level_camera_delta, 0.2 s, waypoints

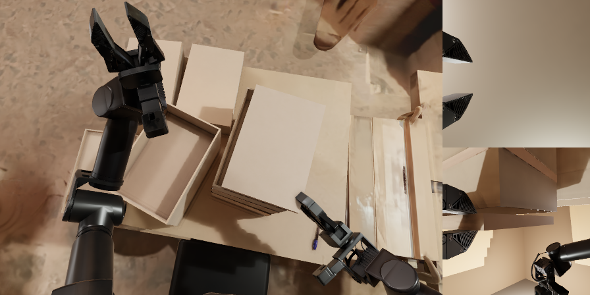R 230 789 84, -67 -1 74, 2 -100 0, 21. L -163 328 305, 0 -100 0, 96 0 27, 43. Camera 1096, 0 96 29, 100 0 0

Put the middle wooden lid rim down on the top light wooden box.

R499506499500500500479 L500500500500500500501
